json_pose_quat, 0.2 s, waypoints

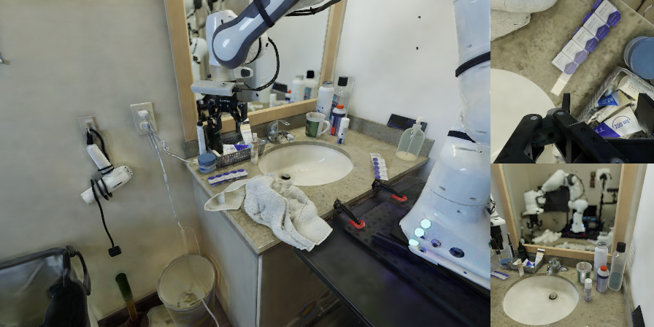R 580 250 178, -2 -4 -100, 85 52 -4, 69. Camera -104 622 498, 72 -46 -51, -54 -84 0
{"arm": {"position": [0.580, 0.250, 0.178], "rotation": [0.000, -0.489, -0.872, 0.021], "gripper": 0.069}}

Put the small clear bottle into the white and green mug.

{"arm": {"position": [0.585, 0.224, 0.186], "rotation": [0.003, -0.501, -0.866, 0.003]}}
